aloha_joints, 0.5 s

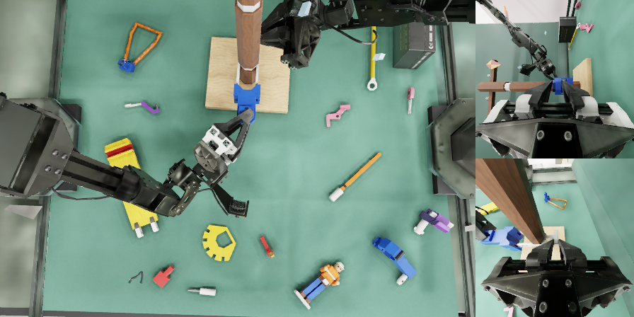R joints -35 13 31 104 27 -123, 211 -13 101, 6 83 -56, 100 -8 -1, 10. L joints -20 33 32 -68 -80 114, 37 9 108, 73 -68 -1, 0 2 -100, 20. Camera -154 8 795, 17 3 -98, 1 -100 -3
[-0.353, 0.569, 0.566, -1.192, -1.392, 1.994, 0.27, -0.608, 0.233, 0.537, 1.821, 0.464, -2.146, 0.14]

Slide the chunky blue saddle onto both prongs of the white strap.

[-0.345, 0.571, 0.557, -1.204, -1.408, 2.001, 0.09, -0.608, 0.233, 0.537, 1.821, 0.464, -2.146, 0.01]
